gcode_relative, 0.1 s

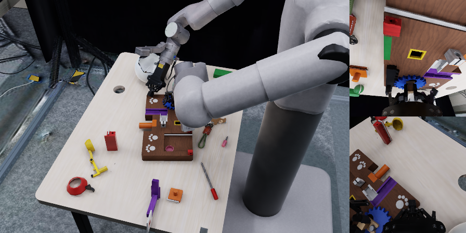R 504 -117 43, 27 65 -71, 81 -55 -20, 0. L 397 -85 60, 24 -44 -87, 88 47 0, 13. Camera 167 853 984, 17 -67 -72, -97 -24 0

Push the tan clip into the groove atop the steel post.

T1 G91 G1 X0.0 Y0.0 Z0.0 A0.0 B0.0 C0.0 S0.2
T2 G91 G1 X0.0 Y0.0 Z0.0 A0.3 B0.2 C-0.3 S24.1
